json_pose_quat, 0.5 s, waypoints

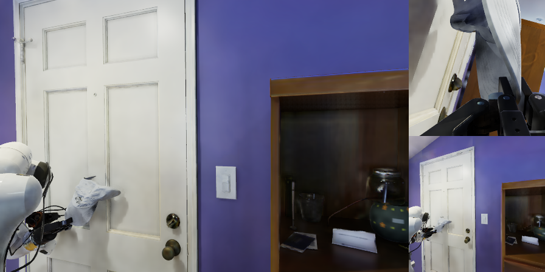R 370 300 -472, 35 -82 46, -93 -23 28, 10. Camera -161 -715 -100, 84 54 -2, 54 -84 -1
{"arm": {"position": [0.370, 0.300, -0.472], "rotation": [0.581, 0.475, -0.214, 0.626], "gripper": 0.010}}

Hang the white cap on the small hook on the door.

{"arm": {"position": [0.369, 0.300, -0.487], "rotation": [0.577, 0.474, -0.218, 0.628], "gripper": 0.000}}
